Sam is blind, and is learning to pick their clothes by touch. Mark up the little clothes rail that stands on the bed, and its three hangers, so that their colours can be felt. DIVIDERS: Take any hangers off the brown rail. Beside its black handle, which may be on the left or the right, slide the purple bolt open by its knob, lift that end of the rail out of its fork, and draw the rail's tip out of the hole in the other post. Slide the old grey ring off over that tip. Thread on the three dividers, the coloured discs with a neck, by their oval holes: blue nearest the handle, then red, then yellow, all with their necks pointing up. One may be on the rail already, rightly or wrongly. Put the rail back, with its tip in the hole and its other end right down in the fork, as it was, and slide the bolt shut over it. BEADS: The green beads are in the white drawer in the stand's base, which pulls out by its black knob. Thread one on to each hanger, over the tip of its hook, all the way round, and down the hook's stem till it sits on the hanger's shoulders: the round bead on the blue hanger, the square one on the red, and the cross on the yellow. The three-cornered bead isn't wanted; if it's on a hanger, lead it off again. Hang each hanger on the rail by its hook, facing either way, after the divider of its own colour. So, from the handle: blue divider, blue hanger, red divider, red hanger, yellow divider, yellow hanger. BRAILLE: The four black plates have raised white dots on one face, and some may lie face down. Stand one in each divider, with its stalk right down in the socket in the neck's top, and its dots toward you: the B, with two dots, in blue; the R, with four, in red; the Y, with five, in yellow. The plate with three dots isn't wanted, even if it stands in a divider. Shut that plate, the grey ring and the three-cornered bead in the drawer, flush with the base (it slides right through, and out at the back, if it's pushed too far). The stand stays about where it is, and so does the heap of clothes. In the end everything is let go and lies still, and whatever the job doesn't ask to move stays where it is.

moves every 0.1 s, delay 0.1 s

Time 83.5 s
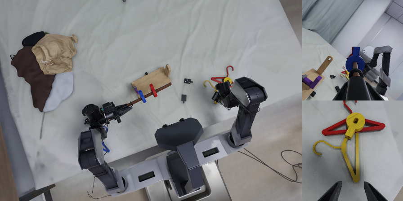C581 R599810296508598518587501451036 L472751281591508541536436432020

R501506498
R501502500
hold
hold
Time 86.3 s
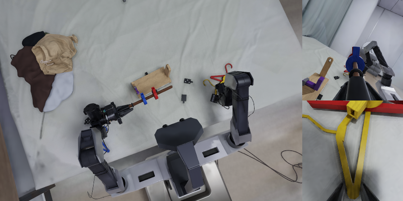C581 R601826301504599516596500472021 L473756280592510539539455420020

R503498531502491500490 L510528490515507508490
R503498535503490500490 L511526489516507508490
R503498534502489500490 L511526488517508508490
R501499536502488500490 L510522489514507505490
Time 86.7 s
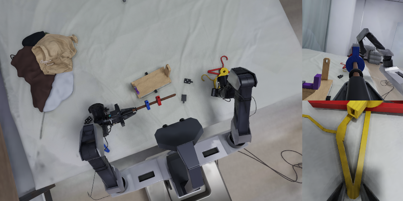C581 R602826312502599516599500487021 L476766276593513533535485407020

R500500535501487500490 L508517491510506503490
R498500535501485500490 L506510493505504502490
R497500535501484500490 L503504497
R494500536501483500490
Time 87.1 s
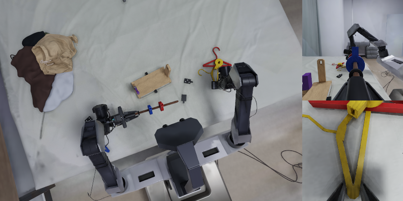C581 R602826325498599517600500509021 L479772273595513529529499404020

R493499536501482500490
R489500535501481500490
R487500534501480500490
R484500532501479501490
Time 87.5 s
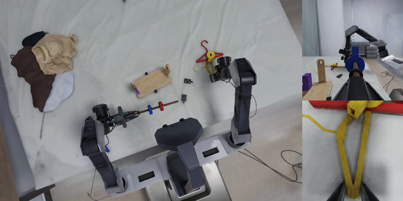C581 R599826338494599516593500536021 L479772273595513529529499404020

R482501531501480501490
R480501529501480500490
R479501527500479500490
R477502523500479501490
